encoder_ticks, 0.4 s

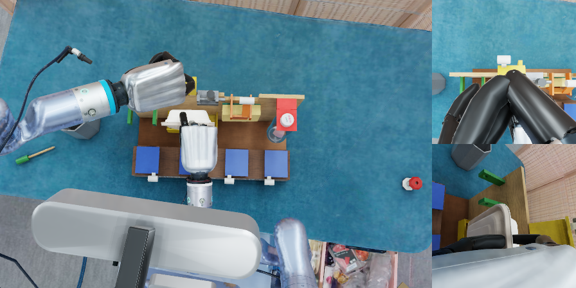R joints 66 -129 28 -85 -60 100 -61, 412 74 250, 52 66 -54, 70 4 71, 6, tips -10 97 100, -33 106 139, -35 76 91, -47 74 74, -60 69 60. L joints -85 -26 -5 -96 124 36 -17, 463 95 428, 42 5 -90, 13 -99 0, 54, tips 12 88 129, 30 128 149, 31 83 91, 43 85 73, 56 79 58. Camera 228 -37 1107, 17 3 -98, 16 -99 0
2794,575,2369,1082,1370,3182,1358,6,-10,97,100,-33,106,139,-35,76,91,-47,74,74,-60,69,60,1075,1755,1988,952,3459,2460,1857,54,12,88,129,30,128,149,31,83,91,43,85,73,56,79,58

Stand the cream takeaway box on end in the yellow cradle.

2850,611,2380,1101,1483,3163,1399,0,-10,97,100,-33,106,139,-35,76,91,-47,74,74,-60,69,60,1075,1755,1988,952,3459,2460,1857,51,12,88,129,30,128,149,31,83,91,43,85,73,56,79,58
